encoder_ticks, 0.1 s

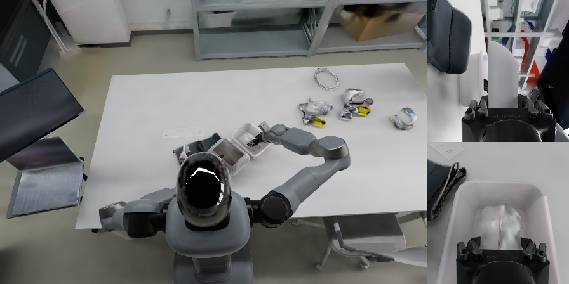R joints -154 -36 80 84 82 -21 -12, 561 -290 52, 39 32 -86, 64 -77 1, 74. L joints 55 -49 39 -102 -123 -13 21, 407 -91 145, 64 -76 0, 0 0 100, 50. Camera -196 -16 1339, 51 -2 -86, -6 -100 -1
294,1643,2956,3009,2980,1807,1912,74,2672,1494,2488,885,648,1900,2285,50

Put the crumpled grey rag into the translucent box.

271,1617,2933,2981,2996,1845,1918,38,2672,1494,2488,885,648,1900,2285,7
